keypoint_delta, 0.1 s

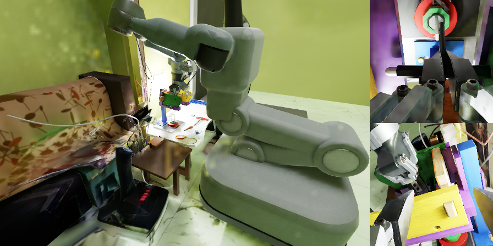R -46 289 1147, -47 35 -81, -79 25 56, 54. L -70 389 1026, -13 99 7, -54 -1 -84, 6. Camera 567, 0 46 89, 100 1 0

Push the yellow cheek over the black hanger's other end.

R503519491499514506503502501 L500500500503500505497500496
